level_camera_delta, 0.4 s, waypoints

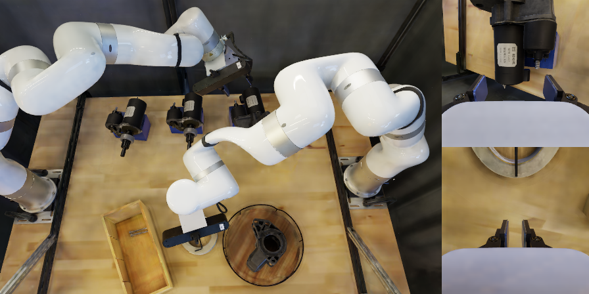R -115 910 268, -9 95 29, -95 0 -30, 17. L 50 839 623, 48 87 -12, -87 46 -18, 81. Camera 998, -1 90 43, 100 1 0

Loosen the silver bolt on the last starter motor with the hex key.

R497501499500500500498 L519510515501500500501
